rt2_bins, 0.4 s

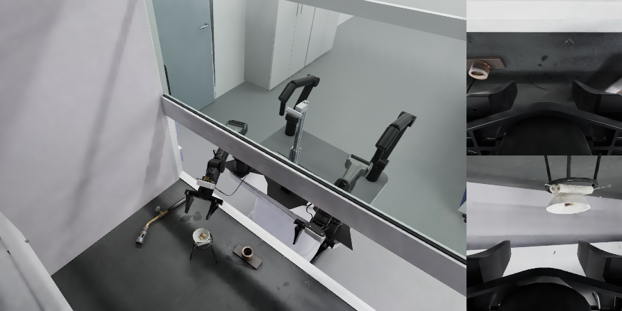R 513 -73 216, 87 39 -30, -41 91 -1, 85. L 307 312 153, 58 2 -81, -4 100 0, 83. Camera 889 480 1155, -53 -50 -69, -69 73 0

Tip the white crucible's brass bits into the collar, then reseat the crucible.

0 133 150 124 133 112 132 2 128 128 128 128 128 128 8
